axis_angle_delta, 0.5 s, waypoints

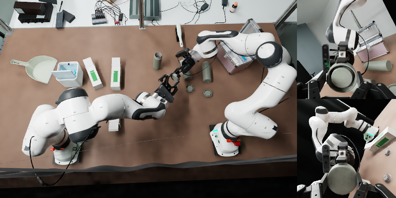R 344 -203 212, -73 69 1, 36 39 -85, 61. L 337 -197 213, 73 -69 0, -58 -61 -54, 68. Camera -217 7 1226, 38 -2 -93, -5 -100 1

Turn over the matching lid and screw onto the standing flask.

right position: 6.6 -0.4 0.3; rotation: -0.36 -0.93 0.06 18.5; gripper: 2.0
left position: 0.0 2.8 -0.3; rotation: -0.22 0.66 0.72 7.2; gripper: 9.0
